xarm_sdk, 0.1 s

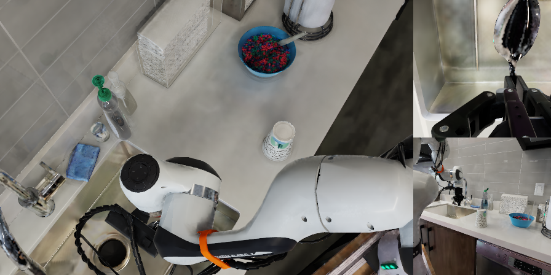R 454 461 80, 0 -3 -100, 95 31 -1, 9. Camera 219 508 1062, 31 -23 -92, -60 -80 0
arm.set_servo_cartesian([454.1, 460.7, 80.0, -179.5, 1.9, 108.3])
arm.set_gripper_position(87)

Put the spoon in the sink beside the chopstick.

arm.set_servo_cartesian([448.5, 489.3, 43.1, -180.0, 0.2, 109.4])
arm.set_gripper_position(3)
